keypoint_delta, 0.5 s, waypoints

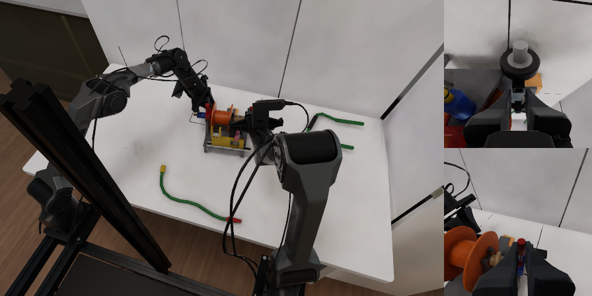R 95 645 596, -10 30 95, 100 3 9, 10. L -40 713 683, 50 86 -7, 16 -1 99, 18. Camera 799, 0 82 57, 100 0 0

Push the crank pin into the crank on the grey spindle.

R497520496509508498489508496 L501504500496502482502501517
